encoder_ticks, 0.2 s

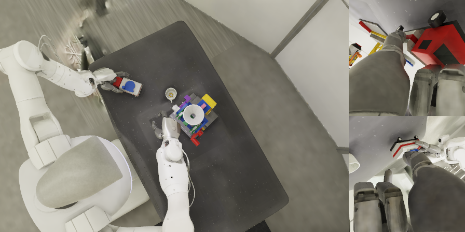R joints 98 -26 -33 98 -58 -18 -4, 393 108 146, -25 60 -76, -92 -39 0, 32, tips -49 -77 196, -46 -116 195, -23 -77 97, -4 -81 91, 15 -88 82. L joints 145 -70 -117 114 -42 -52 10, 327 375 64, 36 -45 -82, 78 63 0, 66, tips -52 61 200, -52 141 199, -21 75 100, -1 76 94, 18 83 84. Camera 385 -87 1322, 8 14 -99, 87 -50 0
3167,1751,1675,3160,1391,1847,2000,32,-49,-77,196,-46,-116,195,-23,-77,97,-4,-81,91,15,-88,82,3698,1257,718,3347,1574,1461,2164,66,-52,61,200,-52,141,199,-21,75,100,-1,76,94,18,83,84

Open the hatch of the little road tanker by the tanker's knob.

3167,1751,1675,3160,1391,1847,2000,31,-49,-76,196,-45,-115,195,-23,-77,97,-4,-81,91,15,-88,82,3675,1260,756,3345,1555,1478,2148,23,-52,61,200,-52,141,199,-21,75,100,-1,76,94,18,83,84
